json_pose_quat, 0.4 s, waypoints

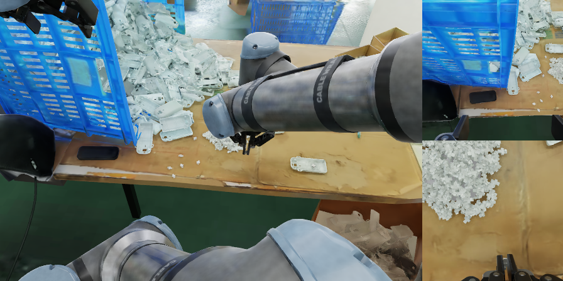R 481 -30 67, 0 0 -100, -10 -100 0, 8. L 371 308 441, 49 3 -87, 0 -100 -3, 88. Camera -119 2 714, 69 7 -72, 11 -99 1
{"right": {"position": [0.481, -0.030, 0.067], "rotation": [0.001, -0.999, 0.048, 0.002], "gripper": 0.008}, "left": {"position": [0.371, 0.308, 0.441], "rotation": [0.015, -0.967, 0.003, -0.255], "gripper": 0.088}}

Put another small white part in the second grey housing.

{"right": {"position": [0.622, 0.019, 0.062], "rotation": [0.001, -0.999, 0.051, 0.001], "gripper": 0.000}}
